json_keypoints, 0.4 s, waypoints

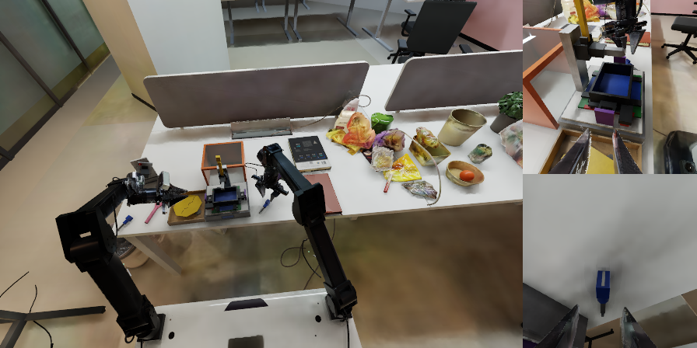R 424 -113 53, -17 14 -98, -64 -77 0, 36. L 416 217 146, 21 -91 -35, -97 -23 0, 21. Camera -89 -68 831, 64 -3 -77, -9 -100 -3
{"right": {"points": [444.7, -130.1, 170.2, 442.2, -91.7, 53.2, 406.5, -134.3, 53.2]}, "left": {"points": [390.5, 326.9, 188.1, 396.2, 212.7, 146.4, 436.2, 222.0, 146.5]}}

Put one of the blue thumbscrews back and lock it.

{"right": {"points": [443.2, -131.9, 173.3, 440.5, -92.2, 56.7, 404.4, -135.0, 56.4]}, "left": {"points": [390.6, 326.9, 188.1, 395.9, 212.6, 146.4, 436.4, 222.0, 146.4]}}
